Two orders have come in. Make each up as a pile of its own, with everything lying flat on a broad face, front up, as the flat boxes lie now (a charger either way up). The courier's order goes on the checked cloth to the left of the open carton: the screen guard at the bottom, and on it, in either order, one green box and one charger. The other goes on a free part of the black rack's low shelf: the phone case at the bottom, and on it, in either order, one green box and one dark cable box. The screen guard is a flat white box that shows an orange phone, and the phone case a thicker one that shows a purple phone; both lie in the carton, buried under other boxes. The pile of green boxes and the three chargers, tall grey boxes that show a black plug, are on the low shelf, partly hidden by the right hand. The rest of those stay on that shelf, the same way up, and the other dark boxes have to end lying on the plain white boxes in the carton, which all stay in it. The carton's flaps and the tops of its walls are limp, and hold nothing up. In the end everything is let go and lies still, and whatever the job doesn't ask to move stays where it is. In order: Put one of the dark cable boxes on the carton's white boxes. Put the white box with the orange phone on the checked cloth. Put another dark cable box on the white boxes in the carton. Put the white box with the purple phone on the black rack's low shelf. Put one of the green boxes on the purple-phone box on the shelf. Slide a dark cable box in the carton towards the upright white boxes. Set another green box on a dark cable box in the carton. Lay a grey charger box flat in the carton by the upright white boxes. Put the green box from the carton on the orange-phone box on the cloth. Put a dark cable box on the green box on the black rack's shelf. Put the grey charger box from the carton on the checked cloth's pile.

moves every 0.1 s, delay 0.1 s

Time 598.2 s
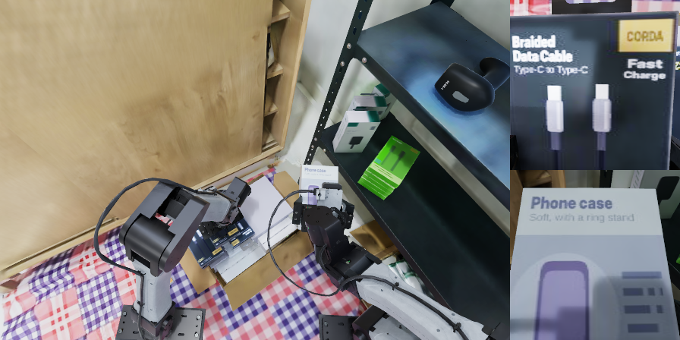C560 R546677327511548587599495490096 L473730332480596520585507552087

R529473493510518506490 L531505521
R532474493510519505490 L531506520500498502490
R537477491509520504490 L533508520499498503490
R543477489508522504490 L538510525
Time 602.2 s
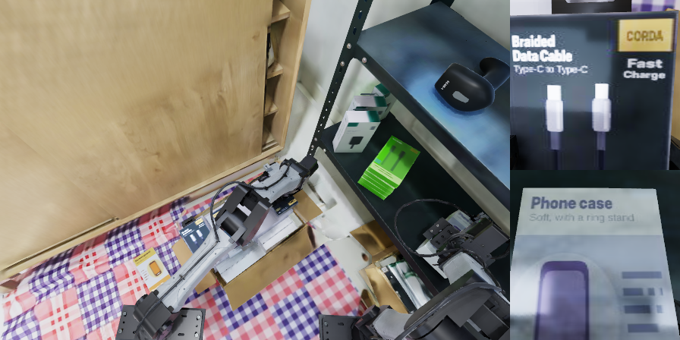C560 R639696305555573540562496422096 L521749364481596521584505554087

R504495498500502497490 L498512496500500503490
R504496497500502498490 L498512496500500503490
R504495498500502498490 L498511496
R504494499500502497490 L499507498
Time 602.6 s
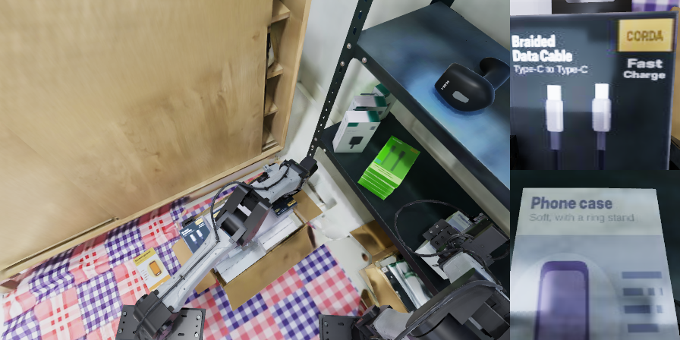C560 R639698304554574539562496422096 L520751363480596520584507554087

R503492500500501497490
R503493499500501497490 L502499502
R503492500500501497490 L502499502
R503492500500501497490 L502499502
R503492500500501497490 L502499502
R503492500500501497490 L502499502
R503492500500501497490 L502499502
R503492500500501497490 L502499501
R503493500501501497490 L502499501
R504493499501502497490 L502499501
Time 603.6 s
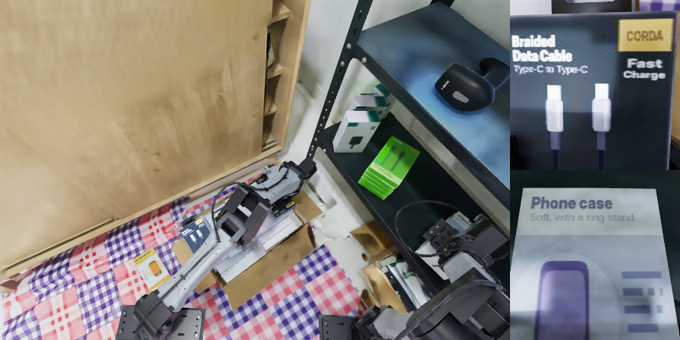C560 R639698304554574539562496421096 L520752363479596520584508554087

R503493500501501497490
R502494501
R501494502
R501494502
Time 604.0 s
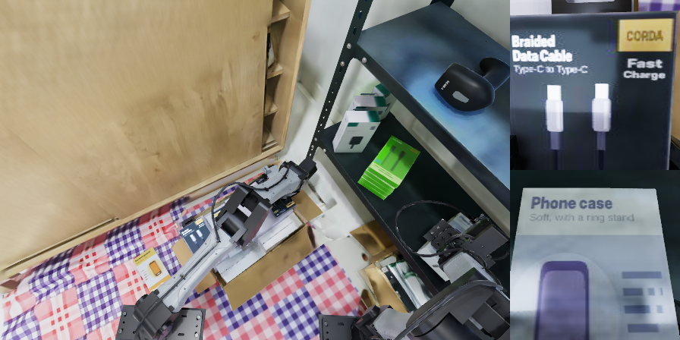C560 R639697303555574537561494421096 L520752363479596520584507554087

R501494502
R501494502
R501494502
R501494502
R501494502
R500495502
R500496502
R500498502
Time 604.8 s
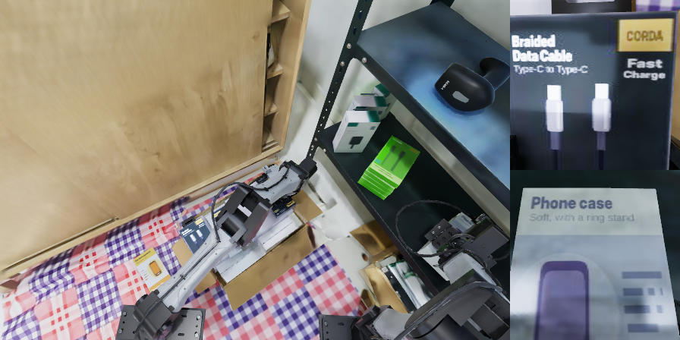C560 R640696303557573538560494421096 L520752364479596521584507554087

R499499501
hold
R499506501 L501506500
R499512501 L501512500
R497514500500500501514 L500510499500500500514
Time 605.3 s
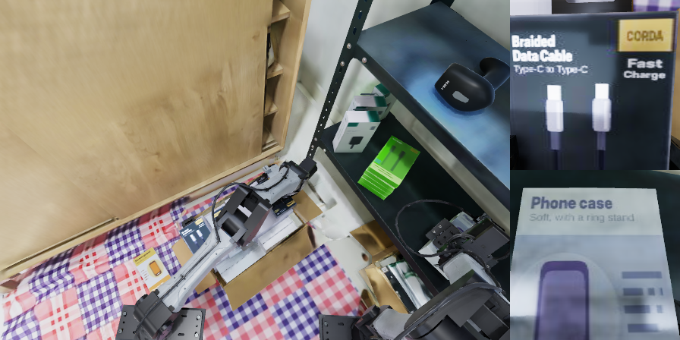C560 R641695304558571539560494420096 L520753364479595521584506554087

R494518497497500504500 L498506498499500501513
R495513498498500504500 L499506498499500501510
R496508500499499503500 L499505497
R494502500 L503490502501500499500
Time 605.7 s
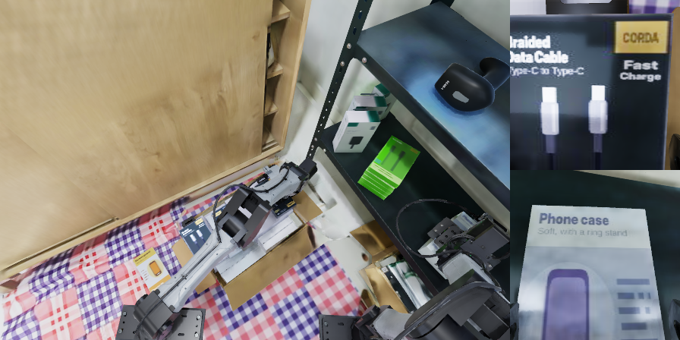C560 R642694305560569540560494420098 L521754365479595522584506554098

R492496499500498502500 L507474507502500497500
R491491499 L510461511503500497500
R492495501 L511461513504500496500
R486493496498498504500 L510459511504500496500
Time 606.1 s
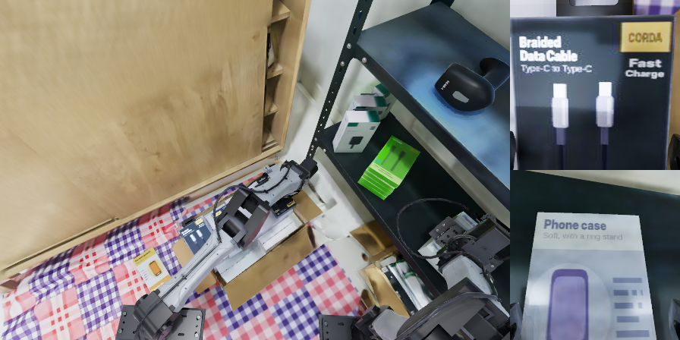C560 R641691304561568541560494420098 L521751365479595521584507554098

R479488490497498506500 L502460502
R475481501501497502500 L492456494502500498500
R476479516506495499500 L483454487504499497500
R473485522507495500500 L475455481504499497500
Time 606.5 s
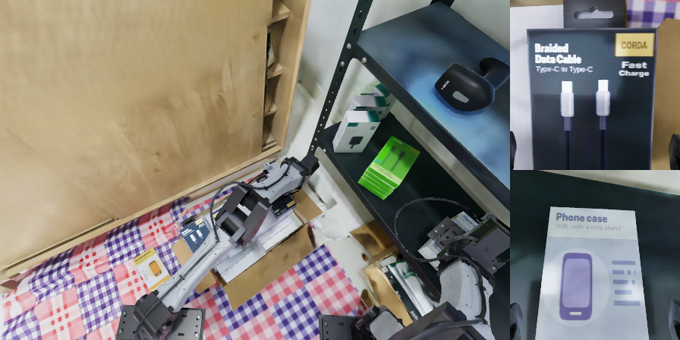C560 R635684303560568542562494422098 L520745364479595522584505554098

R477496515504498503500 L476465483502499498500
R477498515504498503500 L472474481
R476499517503498503500 L468480478501499499500
R473496521504498503500 L462479475
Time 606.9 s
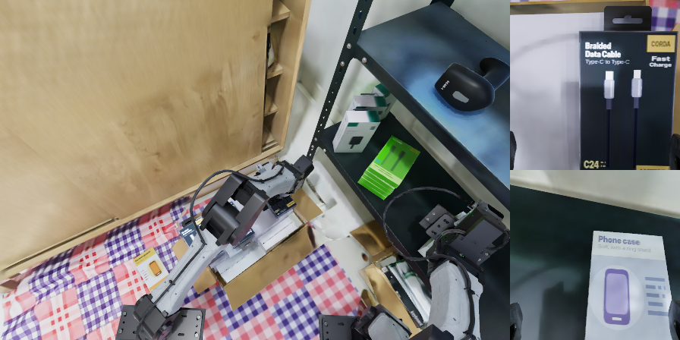C560 R628677310560561551567497426098 L514738357481595525584502554098

R479499516503499503500 L468478484502499499500
R481498517502500503500 L466479487503498498500
R480496520502499502500 L461483485503499498500
R476493525503498502500 L455486479
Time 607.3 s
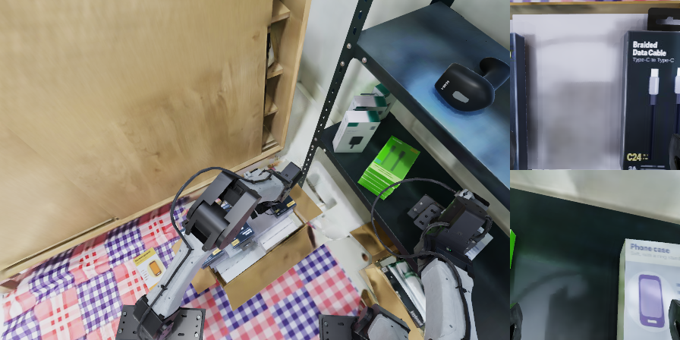C560 R621673317559557557570499429098 L504735350482595527583500556098

R482498519501499503500 L462487484
R483501520500499503500 L464491483
R481503523499499503500 L464495481501500500500
R477503527499497502500 L458498476
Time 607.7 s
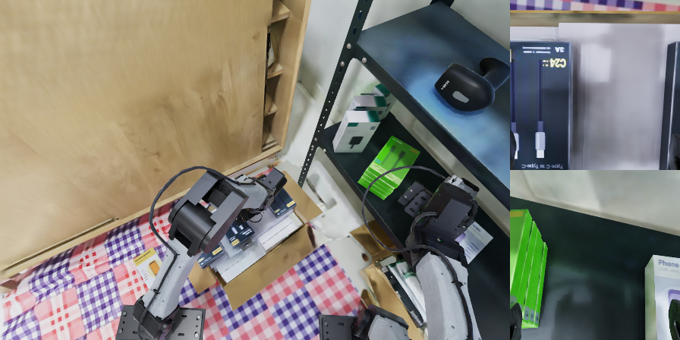C560 R615668325557553563574501432098 L493735344482595527582499557098

R483504521 L465497481
R483504524499499501500 L479501489499502501500
R481504530499498500500 L492505495498503501500
R478504535499497500500 L497509497498503501500
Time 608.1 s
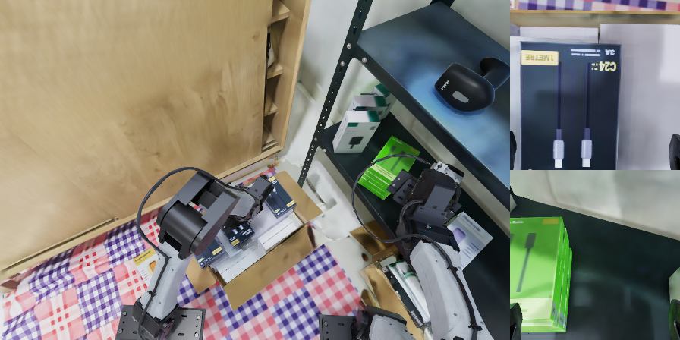C560 R608666333554551566577501436098 L485737339481594527582500557098

R479507536499496498500 L495512495497502502500
R480510537500496496500 L494513495497501502500
R480513536498496496500 L494509497497501502500
R483518537497496494500 L496504500
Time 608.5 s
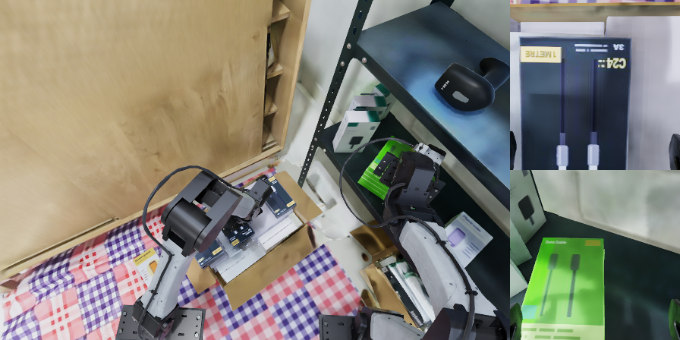C560 R600664347552545572581500442098 L484741338480595524582503556098

R486517539497496492500 L497501501
R488520536496496491500 L497500500
R492520523494497493500 L496500499
R501524515493499496500 L496500499
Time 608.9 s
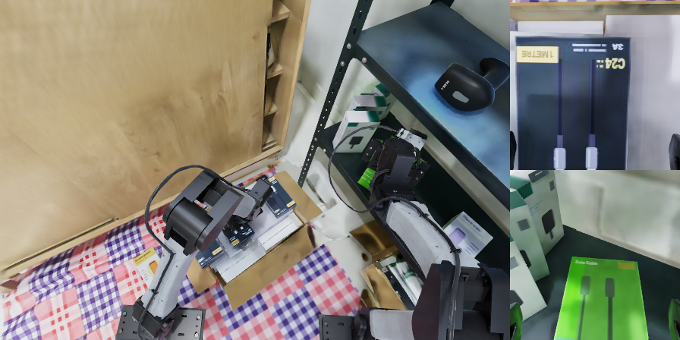C560 R597665359553539576583495445098 L485741338480595525582503556098

R507525512494499498500 L496500499
R509527512494499499500 L496500499
R509529510493499500500 L496500499
R508526509494499501500 L496500499
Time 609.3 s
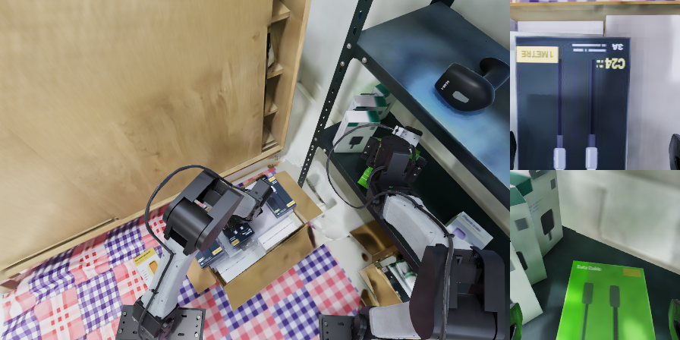C560 R600668362554539575583492444098 L485741338480595525583503556098

R506524509494498501500 L496500499
R505524508495498501500 L496500499
R504524509495498502500 L497500499
R504526508494498502500 L497500499
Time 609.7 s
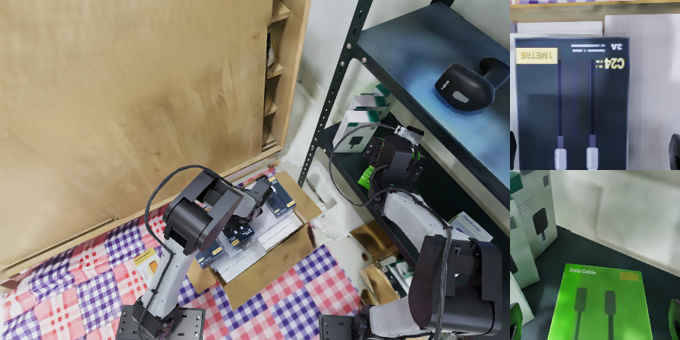C560 R602669363555538574582491444098 L484741338480595525583504555098

R503524507494498502500 L498500498
R502522506495497502500 L498500498
R500520505495497502500 L498500498
R499520504495498502500 L498500498
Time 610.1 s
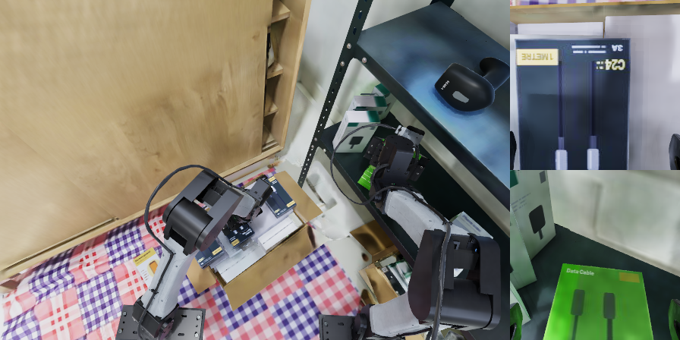C560 R603670364554539574583491444098 L484741339480595524583504555098

R498520504495498502500 L498500498
R499520504495498502500 L498500498
R499520504495498502500 L498500498
R499520504495498502500 L498500498
R499520504495498502500 L499500498
R499520504495498502500 L499500498
R499517502495498501500
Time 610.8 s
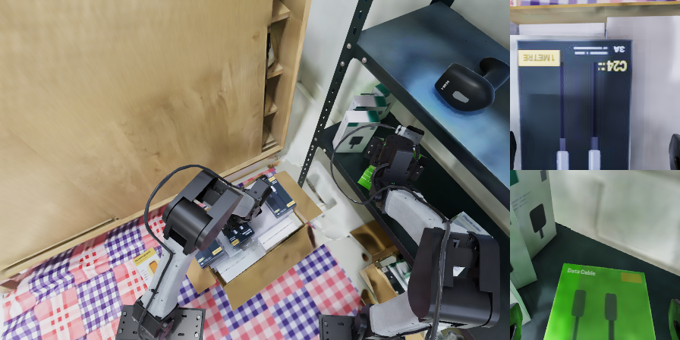C560 R603672364554540574583491445098 L484741339479595524583504555098

R499510501497499501500
R499505500
R500504500
R500504500
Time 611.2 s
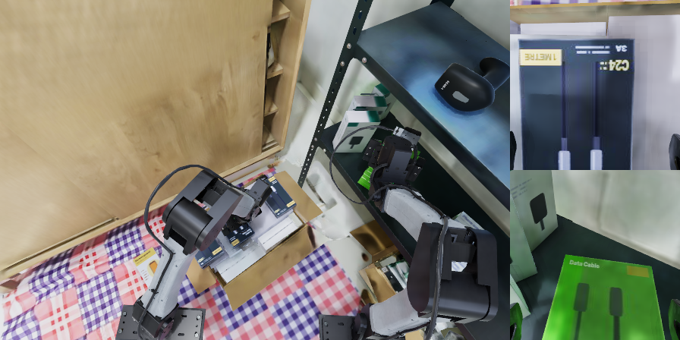C560 R603674365552542574584490446098 L484741338479595524583504555098

R500504500
R500504500
R500504499
R500504499
R500504499
R500504499
R500504499
R499513495495500503500 L499505498499500500500
R499521490491500505500 L497511495498501501500
R499522489491501506500 L495515493497501502500
R499518490494502506500 L494518491496501502500
R503511493497503505500 L493521489495501503500
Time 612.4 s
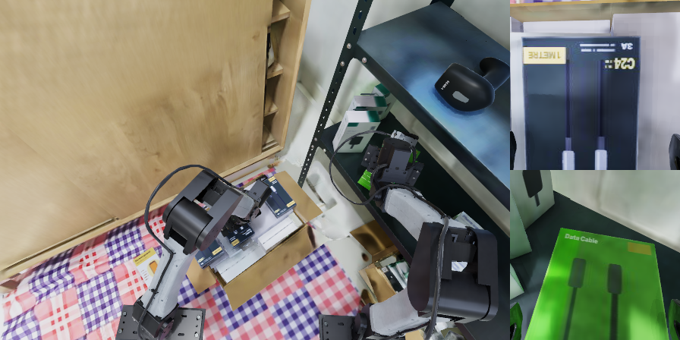C560 R602680362551551570584488448098 L483742337479595523583505555098

R507507494498503503500 L493521489495501503500
R507505495500504504500 L494522490495501503500
R505505495501505505500 L496521492496501502500
R503505496501505505500 L497517495
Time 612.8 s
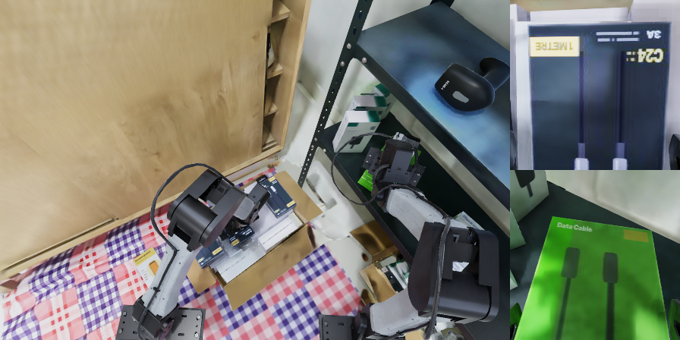C560 R604681361550553568584489446098 L481747335476595519583510555098

R502506495502507508500 L499512497
R501507495503509510500 L499510498
R501508493503509510500 L499509498
R502508493502508509500 L500509498
